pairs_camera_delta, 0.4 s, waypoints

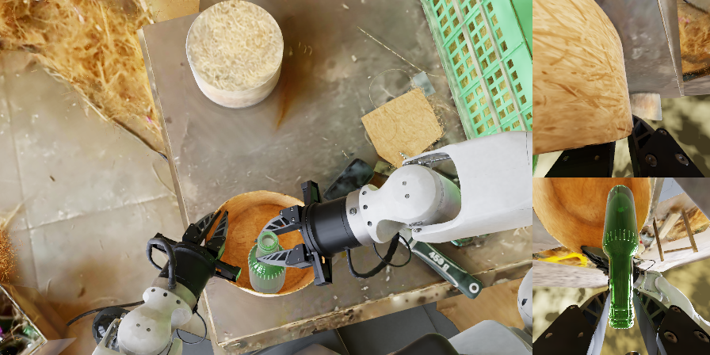R -5 99 961, -81 29 51, 10 92 -37, 28. L -75 63 1102, 37 -71 60, -92 -35 16, 7. Camera 1192, 0 -21 -98

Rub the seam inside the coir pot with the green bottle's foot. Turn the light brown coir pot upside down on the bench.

R: position x=-6 y=-12 z=+4 rotation rx=+3.1 ry=-10.2 rz=+3.7 grip=-28 | L: position x=-1 y=+0 z=+0 rotation rx=+0.0 ry=+0.1 rz=-0.1 grip=-7
